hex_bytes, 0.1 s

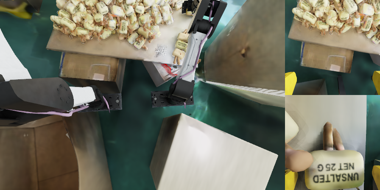R 357 707 683, 13 89 43, 99 -13 -5, 93. L -260 297 328, -5 89 45, 100 1 9, 94. Camera 736, 3 99 15, 100 -3 0

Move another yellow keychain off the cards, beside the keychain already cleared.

7DB7F975A8057F3806000800800800800800800000
